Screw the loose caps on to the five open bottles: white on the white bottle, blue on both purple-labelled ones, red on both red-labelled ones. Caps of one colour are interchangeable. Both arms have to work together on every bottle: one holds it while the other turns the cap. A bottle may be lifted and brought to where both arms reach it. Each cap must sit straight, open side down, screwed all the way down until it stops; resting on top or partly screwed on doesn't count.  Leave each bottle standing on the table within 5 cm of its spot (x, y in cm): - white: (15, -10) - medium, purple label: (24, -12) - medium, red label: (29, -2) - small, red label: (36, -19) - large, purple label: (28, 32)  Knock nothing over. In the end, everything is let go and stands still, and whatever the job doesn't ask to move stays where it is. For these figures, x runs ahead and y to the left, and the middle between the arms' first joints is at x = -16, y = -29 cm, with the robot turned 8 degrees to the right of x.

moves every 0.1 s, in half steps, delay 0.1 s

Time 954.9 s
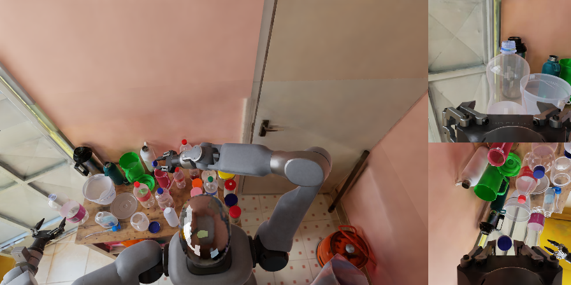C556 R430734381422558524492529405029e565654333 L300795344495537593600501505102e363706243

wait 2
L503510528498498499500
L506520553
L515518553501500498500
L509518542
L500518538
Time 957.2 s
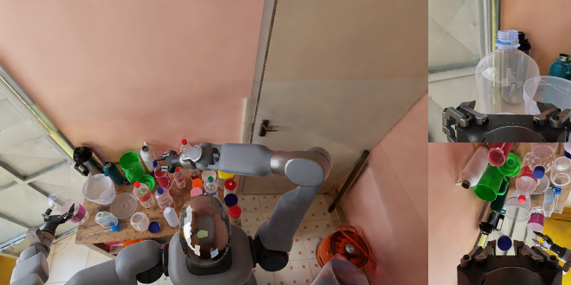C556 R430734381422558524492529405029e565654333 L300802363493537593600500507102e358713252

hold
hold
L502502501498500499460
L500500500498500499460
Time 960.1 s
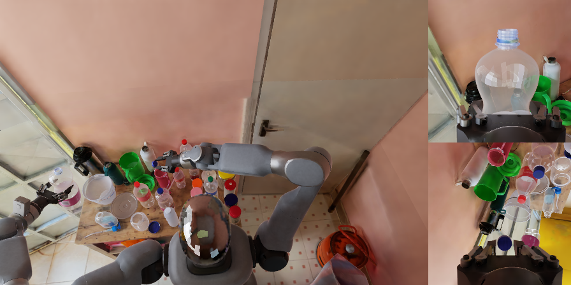C556 R430734381422558524492529405029e565654333 L326755371516551585592524468075e371690242

L569506523490528517490
L573508523490528517490
L573508523490530517490
L573508523490530517490
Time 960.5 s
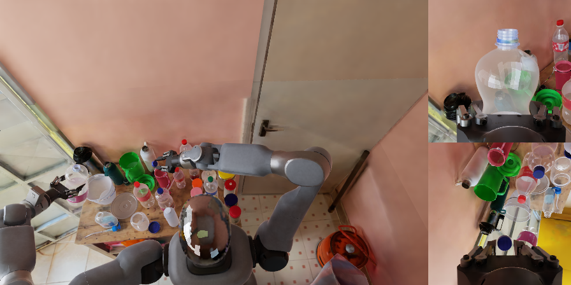C556 R430734381422558524492529405029e565654333 L342756376527561575577533445075e370687246

L571508522490528517490
L572508520490528517490e497482531
L572508520490530517490e495482535
L570510519490530517490
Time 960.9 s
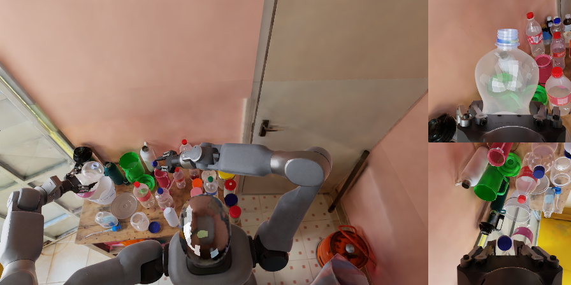C556 R430734381422558524492529405029e565654333 L354757380531569565562537431075e369685251

L571508522490528517490
L572510520488528517490
L572508520490530517490
L570510521490530517490
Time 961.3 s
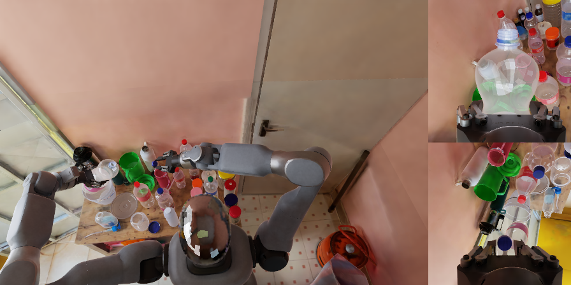C556 R430734381422558524492529405029e565654333 L369759384534578553540539417075e367683259

L570510519488528517490
L570510519488528517490
L570510519490528517490
L568510520489528519490
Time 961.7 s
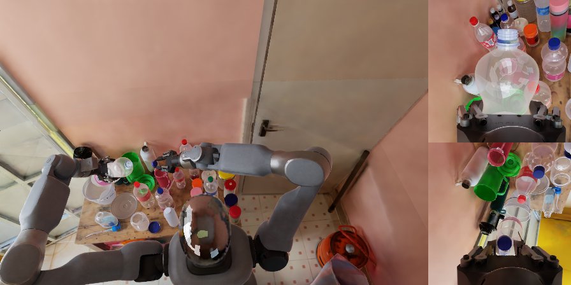C556 R430734381422558524492529405029e565654333 L383760388533586540517536408075e366680269

L542508510492518512490
L536504508494514508490
L539502507494514508490
L542498508495516511490
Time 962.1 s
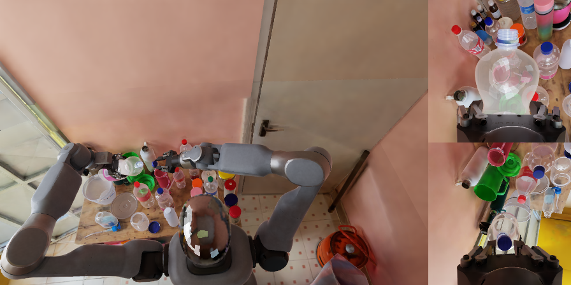C556 R430734381422558524492529405029e565654333 L393761391530590531501532405075e369675278

L525504503495510506490
L521498498
L519492498
L519490498
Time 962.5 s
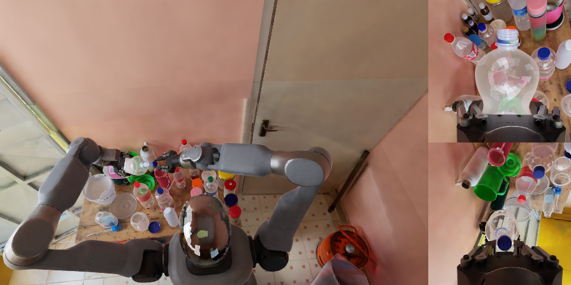C556 R430734381422558524492529405029e565654333 L399761391528592527495529405075e371672283

L514492498499502502490
L514492498
L514492498e500500500
L512496497499502502490e498502499
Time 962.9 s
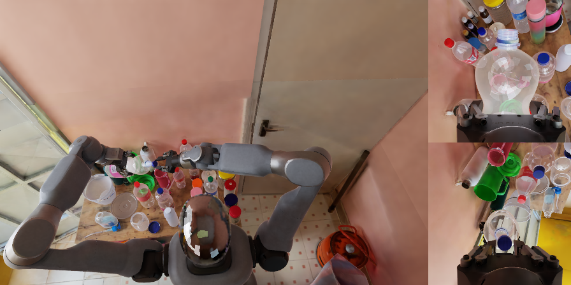C556 R430734381422558524492529405029e565654333 L402759391528592526493529405075e373670283

L514494498
L510496498
hold
hold
